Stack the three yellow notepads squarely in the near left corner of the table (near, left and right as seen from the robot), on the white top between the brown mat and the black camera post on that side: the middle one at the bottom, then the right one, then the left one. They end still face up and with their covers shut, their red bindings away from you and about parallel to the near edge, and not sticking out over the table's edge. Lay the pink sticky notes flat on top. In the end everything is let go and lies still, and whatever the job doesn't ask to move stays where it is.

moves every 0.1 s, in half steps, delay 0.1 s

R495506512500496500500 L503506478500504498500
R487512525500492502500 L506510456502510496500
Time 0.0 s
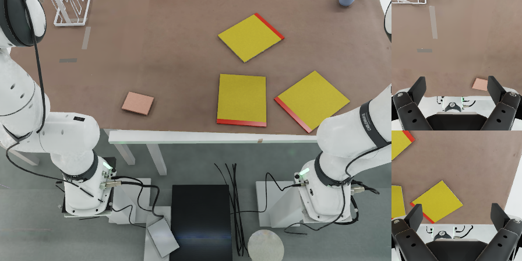C564 R629636452503599485600497500088e614591348 L404648460503599483600497501089e403591351

R480520539502486502500 L513516427504516494500
R474524551502482504500 L518518405506520492500
R472526557502480504500 L523516391510522490500
R469524559502480504500 L529518387510522490500
R467522560504478506500 L531522387512522489500
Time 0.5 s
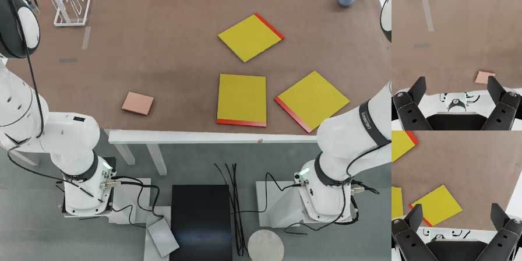C564 R626640457504599485600497508088e614592351 L405651449504598482600495492089e403589342

R465522560504478506500 L535526388512522489500
R474512545502484506500 L528522415510518490500
R470512543502484506494 L533522419512518489494
R466514544502482508494 L537524418512518489494
R458518548504480508494 L542526410512522489494
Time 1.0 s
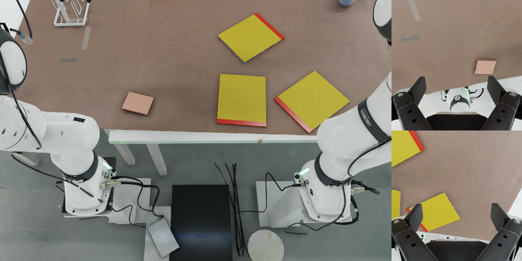C564 R621645465505599486598498519085e613594357 L410654433506599484598491481086e402589323

R466514540502484508500 L535520426510516492500
R462516540502484508500 L537520424512518491500
R460518542502484508500 L541522422514518491500
R452522546504482510500 L548526414514522491500
R460516538502484508500 L541520430512518491500
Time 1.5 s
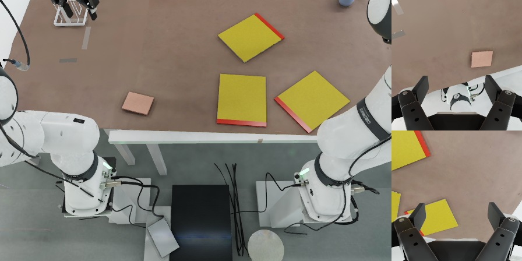C564 R615650470505599487596499528082e612596362 L416658420508599486595488470083e400592309

R457518534502484508500 L543520428514518491500
R455518534502482510500 L547522428514518491500
R450522536502480510500 L555526422516522491500
R457516530502484508500 L543522436514516493500
R455520530502484508495 L547524436514518493495
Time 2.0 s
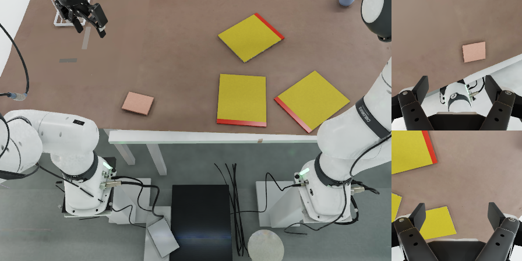C564 R608655475504599488593501537082e611598365 L423662407510599488590486459083e397597296

R451522528502482510495 L551524434514518491495
R445524530502480510495 L561528427516522491495
R455518524502484510500 L548522442514518493500
R453520522500484508500 L552524442516518493500
R449522520500484510500 L555524440516518493500
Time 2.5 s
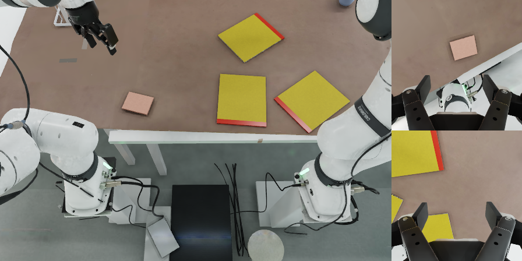C564 R601660478503599488589503546077e609599368 L432666396510599491585486449078e393603286

R441526521500482510500 L565530435516522493500
R451520518502484510500 L550524448514518493500
R451522514502484508500 L552524450514518493500
R448526510500482510500 L558526449516518493500
R442530507500480510500 L570530443516520493500
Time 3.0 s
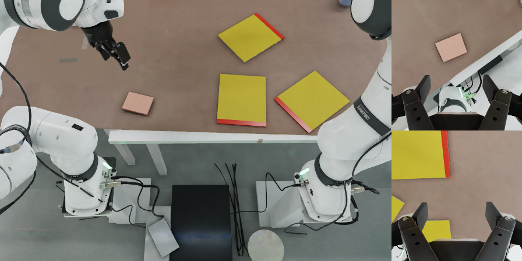C564 R593664480502599489584504554077e608601370 L442671387511599494579488440078e388609279

R452526504500484508500 L554524454514516493500
R450530498500484508494 L554526456514516493494
R448532494500482510494 L560526455514516493494
R442536491500480510494 L572530451516518495495
R454528490500484508500 L556524462514514495500
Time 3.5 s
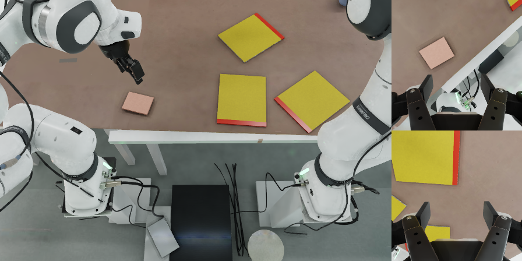C564 R584670481501599489578506563071e606602372 L454676378512599497570490430072e384613276

R451530486500484508500 L558526463514514495500
R449532482500482508500 L562526463514514495500
R443536478498480510500 L574530459514516495500
R455528480498484508500 L559524467510512496500
R455530476498484508500 L563528469510512498500
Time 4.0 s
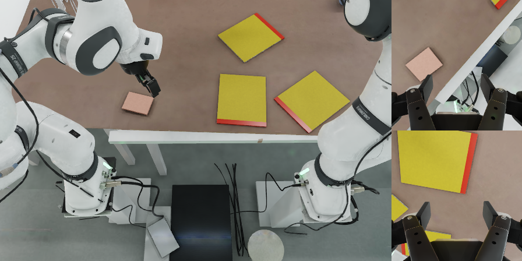C564 R575676479500599488571508570071e604602371 L466681371512599503561495421072e380614277

R453532472500482510500 L571530473508514498500e505486512
R444538466500480510500 L583538468508516498500e515474521
R457528468500484508500 L567532475506512500500
R458526460500484508495 L571532479506514500494
R458526454500482508495 L579530479506516500494
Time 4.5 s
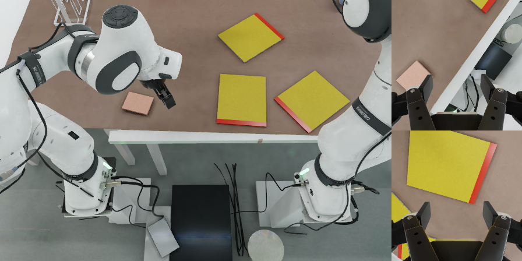C564 R567683475500599487563510577071e603602371 L477687367511599508553501415072e381612279

R452530446498480510495 L593532476506520500494
R462522452500484508500 L577524479502516500500
R464524446500484508500 L581526480502518502500
R463526440500482508500 L585528484502518502500
R459532432498480508500 L595534486504522502500
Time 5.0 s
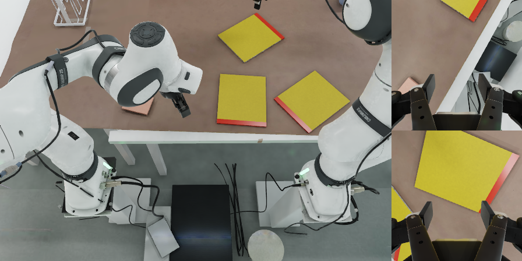C564 R559690469499599486554512583066e602600368 L489692364511599511543506410066e387606284

R467524441498484508500 L576528491504516502500
R469526435500484508500 L576530497504518504500
R469528431500482508500 L580530505506520506500
R466534419498480508500 L588534508508524508500
R475524433500484508500 L570526509506520506500
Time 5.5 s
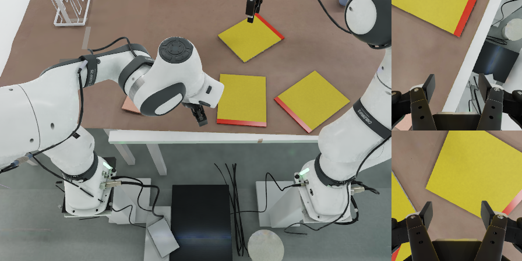C564 R552697460499599484544515588066e601598365 L503699361510599513533509406066e397599292

R477526429500484508494 L573528511504520506494
R479528423500484508494 L575530515506520506494
R478534413498480508494 L585536514506524508494
R483524429500484508500 L571528511504518506500
R487524425500484508500 L571528511502516506500
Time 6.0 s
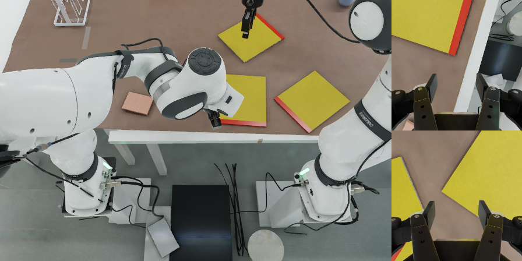C564 R547705448499598482534517593060e600596360 L515705362507598517519515403060e410595302

R489526420500484508500 L573528515504516506500
R488532410498482508500 L579534517504518506500
R491522426500486506500 L566526509502512502500
R495524422500486506500 L567524511500512502500
R496524418500486508500 L559522513500512502500
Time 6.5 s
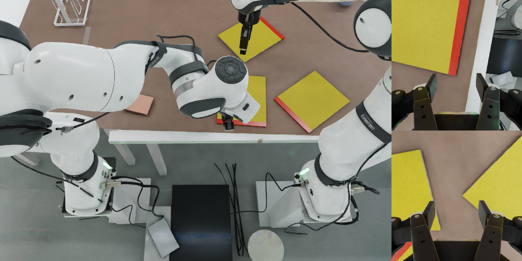C564 R545712436499598480524519595060e600594355 L525712364503598519507519402060e423593315

R499516436500488506500 L553516512500510500500e541504564
R501516434500488506500 L555514514502512500500e549514522
R502510446500490506500 L545510514504510500500
R500514446500490506495 L541516516506512504500
R502514448502492506495 L535522519508512504500
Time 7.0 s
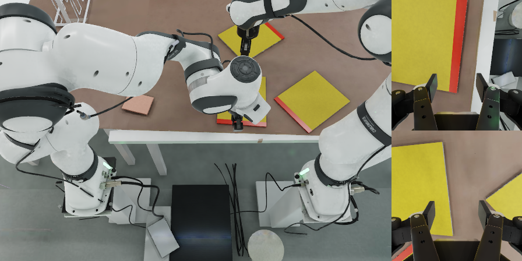C564 R544718425500598479517521596060e600593351 L533716365503598517500517401060e430594324

R500514450502492506495 L533526523508510506500
R500512454502494506500 L529528525510508506500
R500508460502494506500 L529526523510508506500
R501504466502496506500 L527524521510506504500
R501498474502496506500 L523518519510506504500
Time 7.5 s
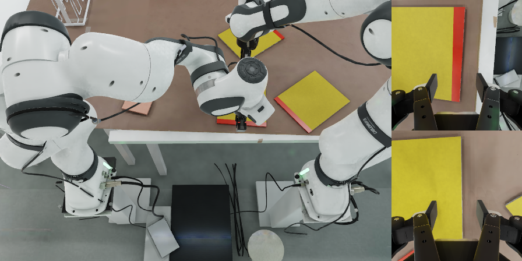C564 R544722419500598478512521597055e600592349 L537719366502599517494517402060e436597322

R501498478502496506500 L521518517508504502495
R499500480502498506500 L521518515506504502495
R499504478500498506500 L521520515506504502500
R499506478500498506500 L523522517506504502500
R497502482502498506500 L521518515506504500500
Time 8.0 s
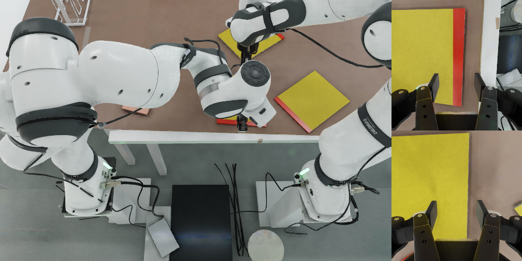C564 R545724416500598478511522597055e600592349 L538722367501598518492518402055e439598320

R497498486502498506500 L519514515506502500500
R495494488 L519512513506502500500
R496492490 L517510513506502500500
R496490490 L517508513506502500500
R496490490 L517508513506502500500
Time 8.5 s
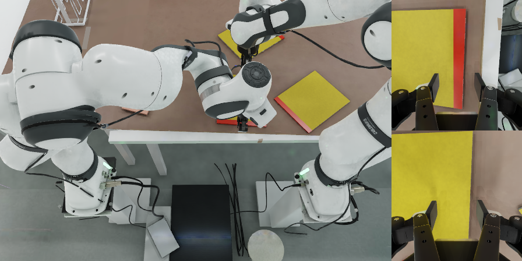C564 R545725416500598478510522597055e600592348 L538723367501598518492518402055e440599319

R500490490 L515508511506502500500
R502492494 L510506508
R504494496 L506504504
hold
hold
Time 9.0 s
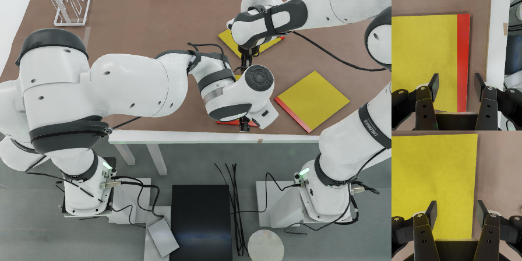C564 R545724414498598479509521597055e600591346 L540724369501598522491522403055e443601317

L498496498
R498504502 L498496498
R498504502 L498496498
R498504502 L498496498
R498504502 L498496496
R498504502 L498496496
R498504502 L498496496
R498504502 L498496496
R498504502 L498498496
R498504502 L496500496
R498504502 L496500498
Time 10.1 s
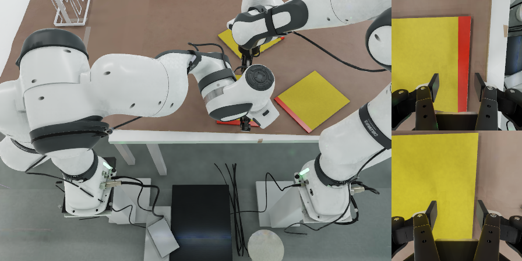C564 R545724414498598479509521597055e601591346 L541723369502598521491521403055e443601317

L494502498
L494504500
L494504500
L496502500
R498496502
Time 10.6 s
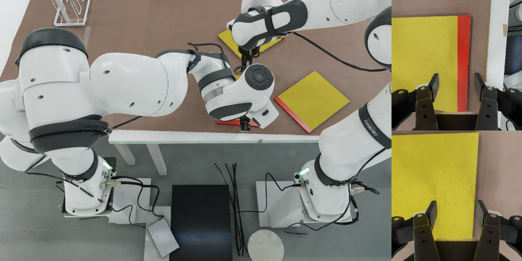C564 R545724414498598479509521597055e600591346 L540724369501598521491521403055e442601317

R498496502
R498496504
R498504506 L500506502
R500516506 L498518504
R500526506 L500528508
R500536508 L502534510
R502532506 L506532510
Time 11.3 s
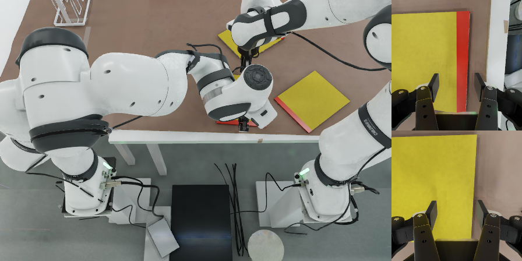C564 R544726415497598479509521597055e600591347 L539725369501598520491520402055e443601317

R504526504 L507528512
R504518504 L508524510
R506514502 L510524510
R506514498 L513524513
R506518496 L513524517506500500500
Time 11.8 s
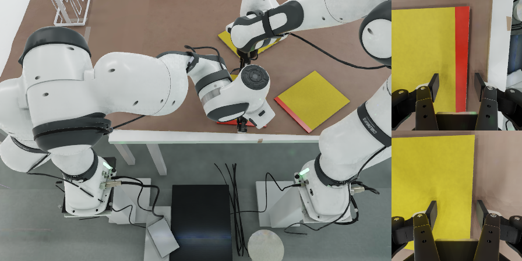C564 R544729415496598479509522597055e600592350 L539728369501598518491518402055e444601318

R506518492 L513526521508500500500
R505520488498500498500 L513526523508500500500
R505522482 L513524523508500500500
R505522480 L513526523508500500500
R505522476 L511528526508498502500
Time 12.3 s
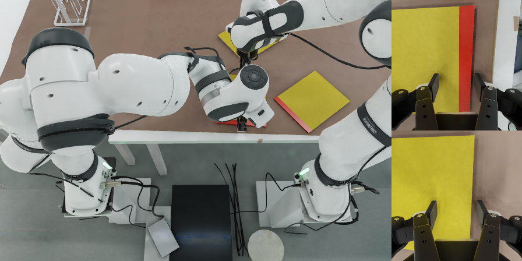C564 R543729415496598479509522597055e600592350 L539729371502598519490519402055e445602318

R505522472 L511528528508498502500
R505522468496500498500 L511532532510498502500
R504520462 L511530534510500502500
R504518458494500498500 L509528534512500503500
R506518454494500496500 L510524536512500503500e535528476
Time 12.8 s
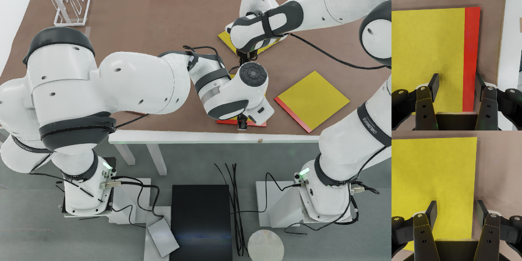C564 R543729415496598479509522597055e599592350 L540729372503598519491519402055e445602319

R508520452494500496500 L512520538512500503500
R510522450494500496500 L510520540514500503500
R512522451494500496500 L510520538514498503500
R512522451494500496500 L510520538514498503500
R512520451494500496500 L510520538514498503500
R512520451494500496500 L510520538514498503500
R512520451494500496500 L510520538514498503500
R512520451494500496500 L510520538514498503500
R512520451494500496500 L510518538514498503500
R512518451494500496500 L510518538514498503500
R500500500500500500500 L500500500500500500500
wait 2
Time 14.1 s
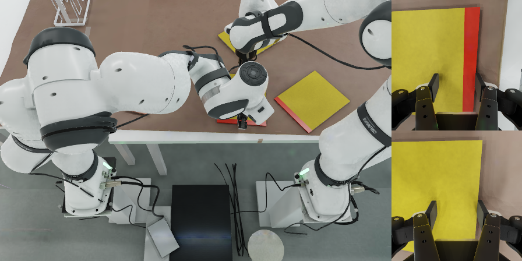C564 R542729414496598478509522597055e599592350 L540729373503598519490519402056e445602319

hold
hold
hold
hold
hold
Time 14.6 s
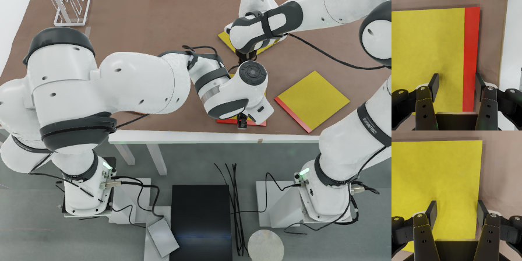C564 R542729414496598479509522597055e599592350 L540729373503598518490519402055e445602319

hold
R500500494 L500502504504500502500
R500500490498500498500 L500502510
R501502484496500498500 L499504518508498502500
R501502476494500498500 L499504524512498503500
R501498470492500496500 L499500530514498503500
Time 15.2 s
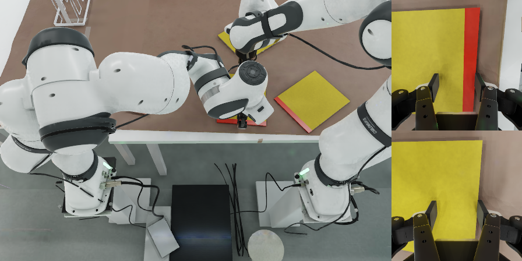C564 R542729414496598479509522597055e599592350 L539728373503598519490519402055e445602318

R501496466490500496500 L500498536516498503500
R500480464488500497500 L502484538518498503500
R500466462488500497500 L502470540518496503500
R502454462488500497500 L502456544518496501500
R504444462488498497500 L504448548520496501500
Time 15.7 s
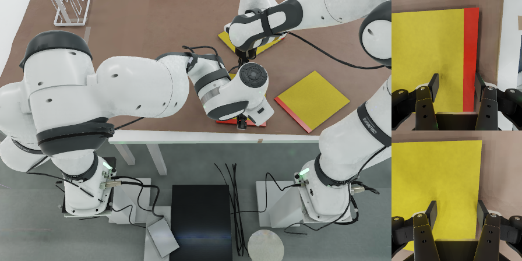C564 R541727414496597476510524597055e599592349 L539727373503598521489521403055e444602316

R508442458488498497500 L504446548518496501500
R508444454488498497500 L504446548516496499500
R510460454490500496500 L504456546514494499500
R510474454490500496500 L502468546512494499500
R512486453490500496500 L502478546512494499500
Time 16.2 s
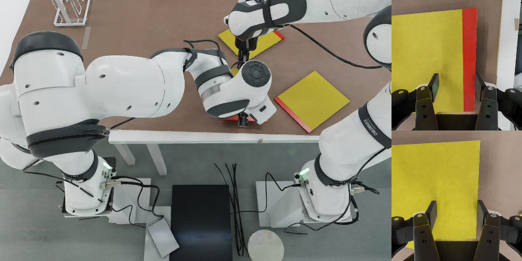C564 R541719414496597474509526596055e600591347 L539721373503597525489525404056e441601315

R512490453490498496500 L502482546512496501500
R512492453490498496500 L502482546512496501500
R510492454490498496500 L502482546512496501500
R510492454490500496500 L502482546512496499500
R512492453490500496500 L502484548512496499500
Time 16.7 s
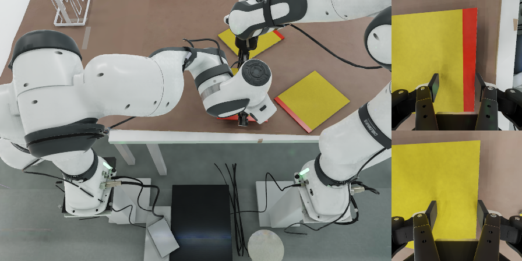C564 R541719414495597474509526596055e600591346 L539720373503597524489524404056e441600315

R502488448488496497500 L498480540516492501500
R493484442486490495500 L493476534518488501500
R479480433484484495500 L487472525520480501500
R467478425482480495500 L481470517522476501500
R450480418480476495500 L472472509524472501500
R442482414480472495500 L464476506526468501500
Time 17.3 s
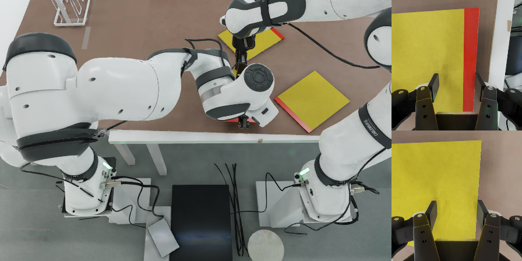C564 R538717410497596471503529596055e600591346 L538717369500596527496527404056e438600312

R436488413480468495500 L460480506526466503500
R434494415482466495500 L458484508526464503500
R436498417484466495500 L458488512526464505500
R440502419486466493500 L459490514526464505500
R444502418488466491500 L457490516526464505500
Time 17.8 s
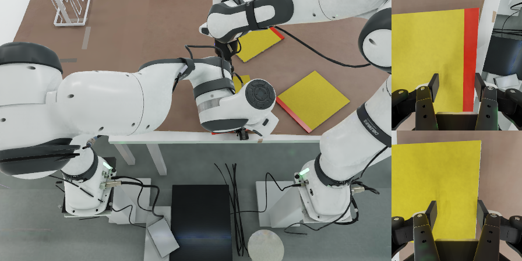C564 R524714399502594465484535592055e596592348 L532715359494596529514530406056e433599307

R450502420489464488500 L455492516526462505500
R454502420491464486500 L453492516524462505500
R457504422493462486500 L451494516522460505500
R461504424493462484500 L451496518522462505500
R467504427493466484500 L451496520522464507500
